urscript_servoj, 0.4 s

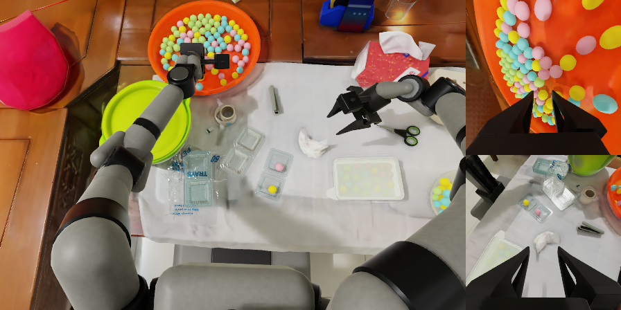R joints -65 47 -88 -52 37 -46 -75, 402 -236 146, -28 61 -74, 91 42 0, 49. L joints -33 13 -35 -61 -49 22 -37, 651 159 48, 60 0 -80, -80 -1 -60, 32. Camera 86 -13 907, 28 5 -96, 4 -100 -4
servoj([-1.1269, 0.8181, -1.5292, -0.9100, 0.6401, -0.8005, -1.3147]) # right
rq_move(115) # right
servoj([-0.5694, 0.2295, -0.6159, -1.0659, -0.8506, 0.3808, -0.6493]) # left
rq_move(164) # left

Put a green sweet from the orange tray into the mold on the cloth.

rq_move(112) # right
servoj([-0.5681, 0.2329, -0.6118, -1.0694, -0.8510, 0.3756, -0.6403]) # left
rq_move(160) # left
